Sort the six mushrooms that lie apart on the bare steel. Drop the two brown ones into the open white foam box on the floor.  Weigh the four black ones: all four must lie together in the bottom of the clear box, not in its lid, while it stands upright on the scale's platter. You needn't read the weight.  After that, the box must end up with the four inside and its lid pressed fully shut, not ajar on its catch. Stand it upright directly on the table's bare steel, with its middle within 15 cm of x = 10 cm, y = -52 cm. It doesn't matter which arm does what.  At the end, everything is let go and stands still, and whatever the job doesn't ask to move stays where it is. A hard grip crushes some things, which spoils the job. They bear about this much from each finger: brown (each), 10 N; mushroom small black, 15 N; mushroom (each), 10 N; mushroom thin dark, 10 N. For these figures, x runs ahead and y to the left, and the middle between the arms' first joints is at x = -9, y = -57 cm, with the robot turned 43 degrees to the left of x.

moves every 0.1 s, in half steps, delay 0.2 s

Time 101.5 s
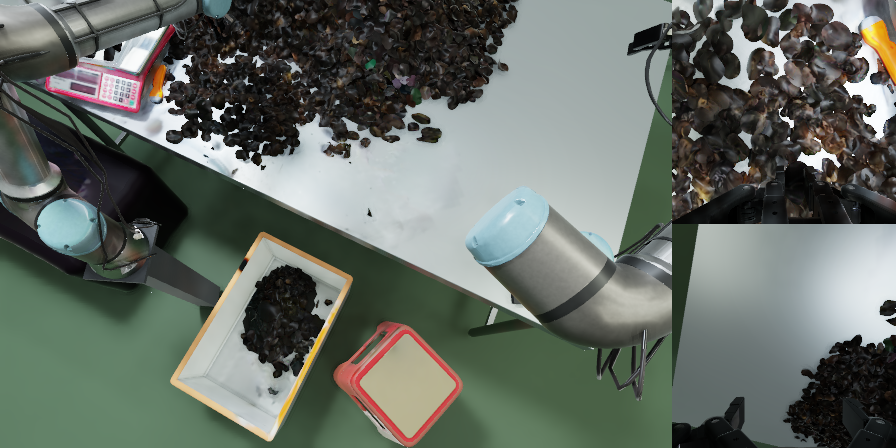C571 R658649393501588547400499504087 L409715468500600500412500548020

L239478524500472500500
L300482513500480500500
L257480502500474500500
L231476488500472500500
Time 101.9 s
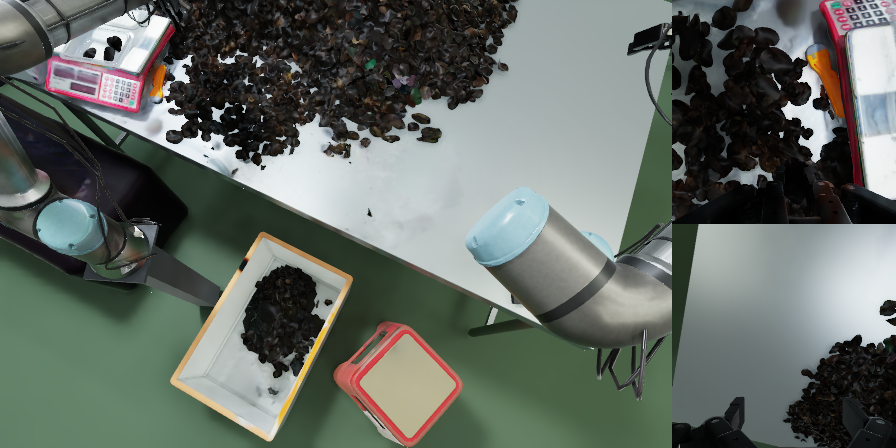C571 R658649393501588547400499504087 L381712472500600500408500539020

L281482484500476500500
L268480471500474500500
L279482461500476500500
L287482453500476500500
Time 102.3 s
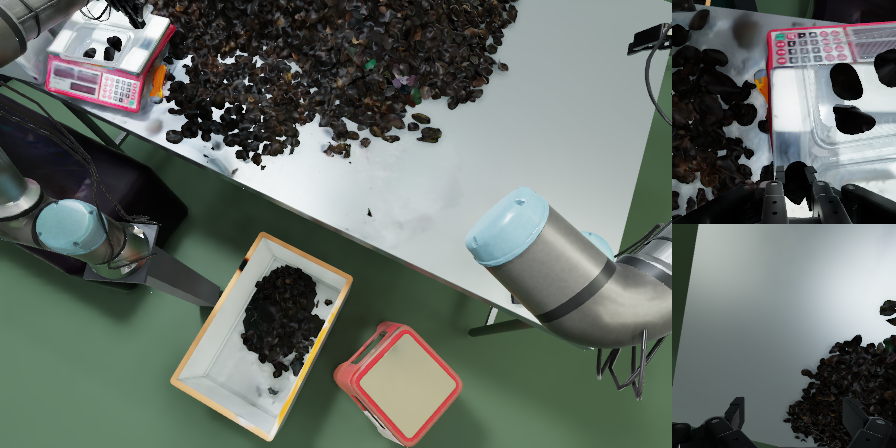C571 R658649393501588547400499504087 L353710470500600500404500529020

L313484453500480500500
L358488460500484500500
L407492470500490500500
L447494482500494500500
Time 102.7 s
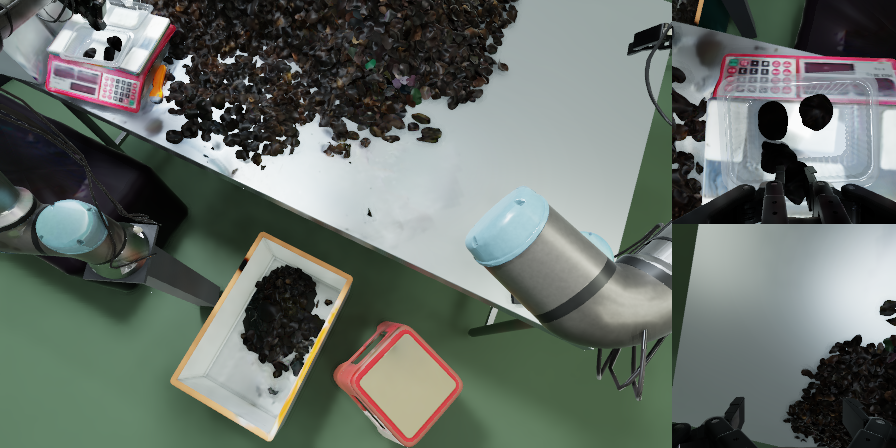C571 R658649393501588547400499504087 L332708466500600500402500521020

L473496490
L487498496
L494498497
hold
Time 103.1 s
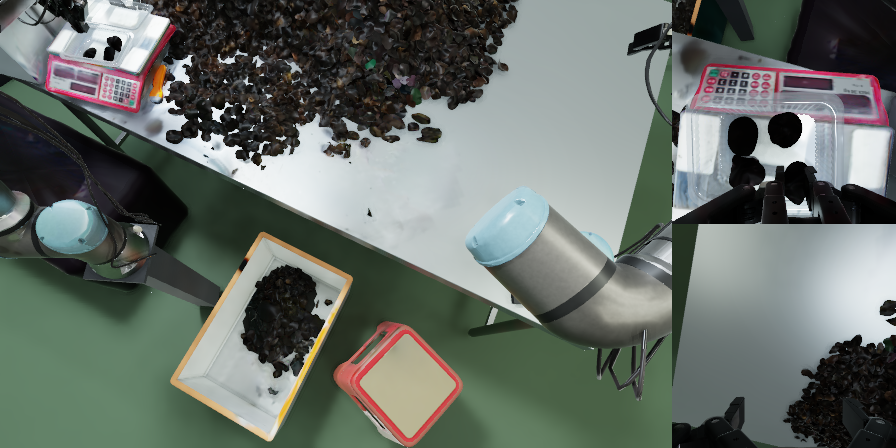C571 R658649393501588547400499504087 L325708464500600500402500518020

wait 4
L501530501
L504584501
L504612501500498500500
L504600501
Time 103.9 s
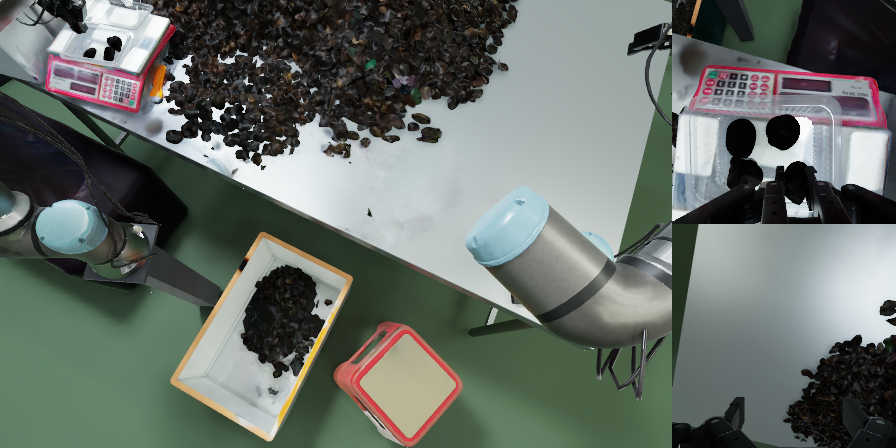C571 R658649393501588547400499504087 L325709463500600500402500518020

L506572500
L503542500
L503522500
L501512501
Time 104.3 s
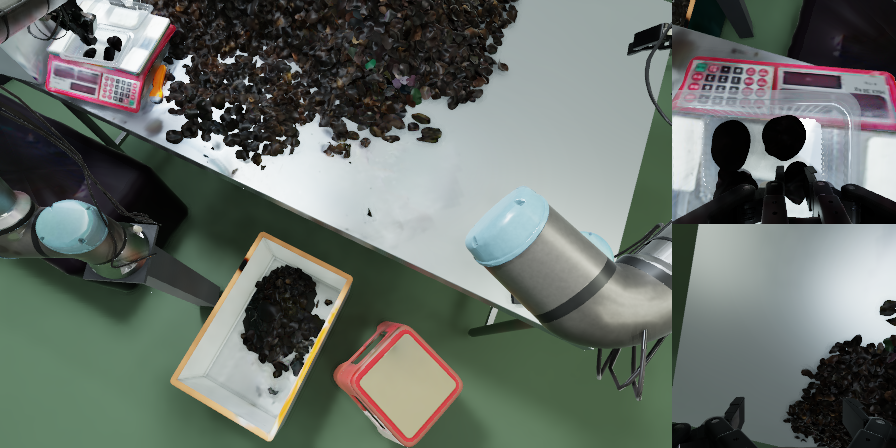C571 R658649393501588547400499504087 L325720463500600500402500518020

L501508501
L501506501
hold
hold
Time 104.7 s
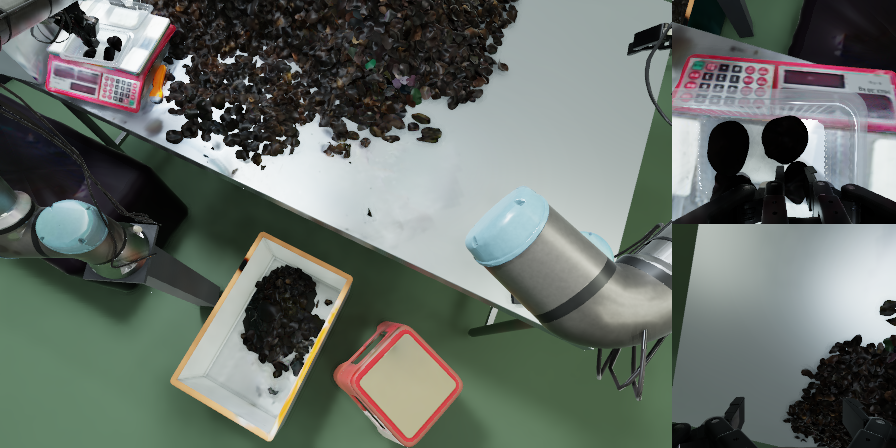C571 R658649393501588547400499504087 L325721463500600500402500517020

hold
hold
hold
L500498500500500500510
L500496500500500500510
